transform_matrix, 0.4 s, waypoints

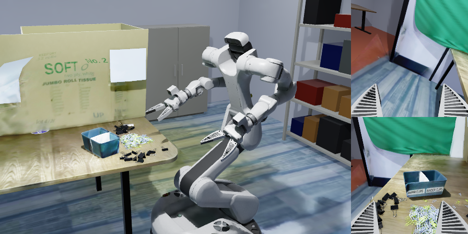R 219 -255 168, 94 2 -35, 2 -100 1, 119. L 212 266 156, 93 2 -37, 14 -94 30, 119. Base. Camera 1112 1304 816, -52 -78 -34, -83 56 0
right matrix: 0.350 0.024 0.936 0.219 0.018 -1.000 0.018 -0.255 0.936 0.011 -0.351 0.168; gripper: 0.119
left matrix: 0.346 0.144 0.927 0.212 0.336 -0.942 0.021 0.266 0.876 0.305 -0.375 0.156; gripper: 0.119
base: 0.000 0.000 0.000

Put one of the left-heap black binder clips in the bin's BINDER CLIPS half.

right matrix: 0.351 0.023 0.936 0.219 0.018 -1.000 0.018 -0.255 0.936 0.010 -0.351 0.168
left matrix: 0.347 0.144 0.927 0.212 0.337 -0.941 0.021 0.266 0.875 0.305 -0.375 0.156
base: 0.018 0.008 0.014
